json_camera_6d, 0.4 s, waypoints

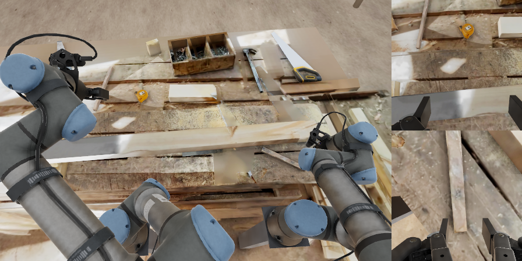R 499 131 980, -15 41 90, 55 -72 42, 41. L -349 -110 732, -3 1 100, 100 -1 3, 87. Camera 996, -1 -51 -86
{"right": {"position": [0.499, 0.131, 0.980], "rotation": [-0.819, -0.561, 0.118, 0.554, -0.721, 0.416], "gripper": 0.041}, "left": {"position": [-0.349, -0.110, 0.732], "rotation": [-0.011, -1.000, 0.005, 1.000, -0.011, 0.028], "gripper": 0.087}}

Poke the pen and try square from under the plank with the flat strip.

{"right": {"position": [0.506, 0.148, 0.994], "rotation": [-0.854, -0.509, 0.108, 0.501, -0.745, 0.440], "gripper": 0.042}, "left": {"position": [-0.349, -0.110, 0.732], "rotation": [-0.011, -1.000, 0.005, 1.000, -0.011, 0.028], "gripper": 0.088}}
